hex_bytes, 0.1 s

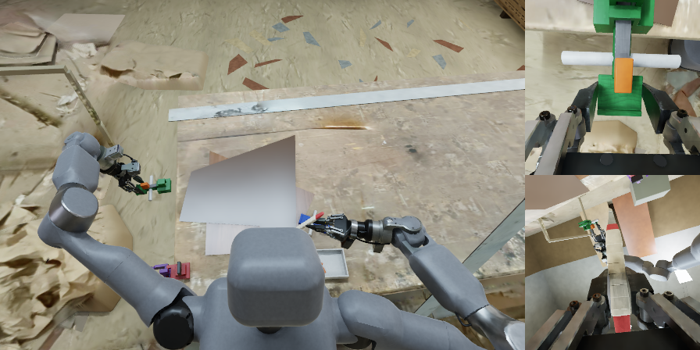R 174 855 407, -97 15 19, -21 -18 -96, 20. L -467 1009 631, 36 93 6, 17 0 -99, 46. Camera 1141, 2 82 57, 100 -2 0

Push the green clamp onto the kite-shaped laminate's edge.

84D83C7FA7B88AE78AFFF8097FD80380480A800FFF
